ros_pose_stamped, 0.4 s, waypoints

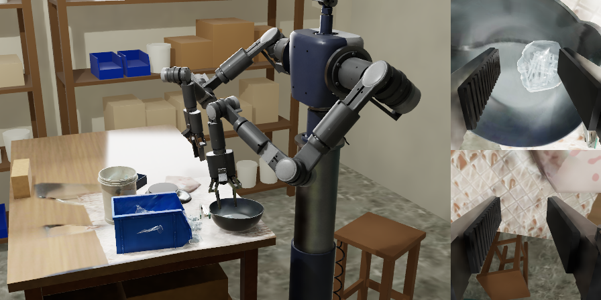R 403 -229 154, -15 -1 -99, 18 -98 -2, 38. L 407 112 98, -13 6 -99, 94 -32 -14, 47. Camera 973 1687 908, -31 -89 -34, -94 33 0
right_pose: {position: {x: 0.4035, y: -0.2292, z: 0.1540}, orientation: {x: -0.993, y: -0.093, z: 0.073, w: 0.002}}
right_gripper: {position: 0.0376}
left_pose: {position: {x: 0.4071, y: 0.1116, z: 0.0977}, orientation: {x: -0.812, y: -0.580, z: 0.036, w: 0.061}}
left_gripper: {position: 0.0468}

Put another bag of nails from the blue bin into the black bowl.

right_pose: {position: {x: 0.4037, y: -0.2292, z: 0.1541}, orientation: {x: -0.993, y: -0.093, z: 0.073, w: 0.001}}
right_gripper: {position: 0.0395}
left_pose: {position: {x: 0.5540, y: 0.0717, z: 0.1004}, orientation: {x: -0.778, y: -0.627, z: 0.029, w: -0.027}}
left_gripper: {position: 0.0486}
